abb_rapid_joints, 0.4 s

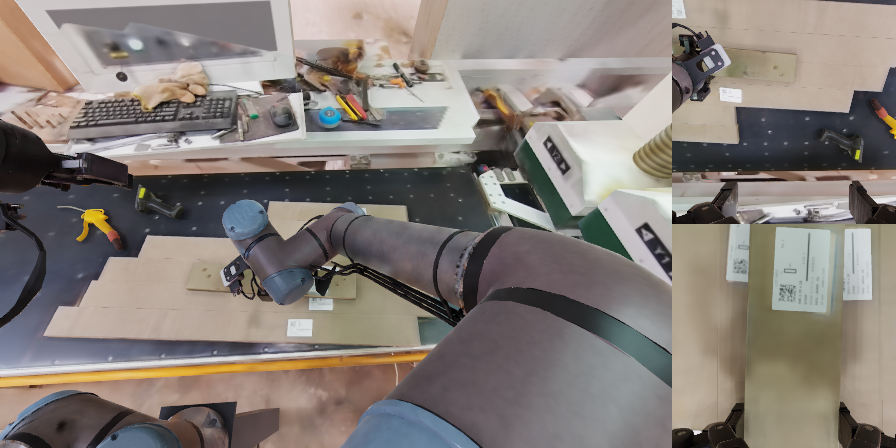R joints 125 -71 115 -134 -90 -49, 350 123 37, 0 0 -100, -99 10 0, 71. L joints 71 -126 112 -103 -82 -14, 377 328 420, 47 -2 -88, 4 100 0, 88. Camera 74 -8 762, 52 -5 -85, -6 -100 2
T_ROB_R: MoveAbsJ [124.8,-70.9,115.5,-134.0,-90.3,-48.7], vmax, fine, tool0;
T_ROB_R: g_MoveTo 71.3;
T_ROB_L: MoveAbsJ [71.0,-125.6,112.5,-103.1,-82.4,-14.5], vmax, fine, tool0;
T_ROB_L: g_MoveTo 87.6;

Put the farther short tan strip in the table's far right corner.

T_ROB_R: MoveAbsJ [124.8,-72.4,114.6,-131.7,-90.3,-48.7], vmax, fine, tool0;
T_ROB_R: g_MoveTo 87.6;
